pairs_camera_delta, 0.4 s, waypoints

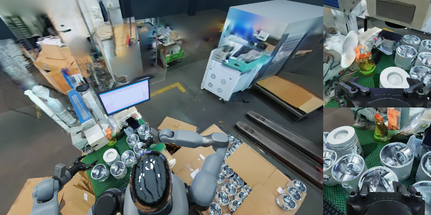R -164 320 1106, -66 42 62, 30 -61 73, 49. L -496 358 928, 27 -17 95, 95 23 -22, 103. Camera 1177, -2 -66 -75

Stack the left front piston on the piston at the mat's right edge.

R: position x=-92 y=+31 z=-12 rotation rx=+0.3 ry=+1.2 rz=-19.3
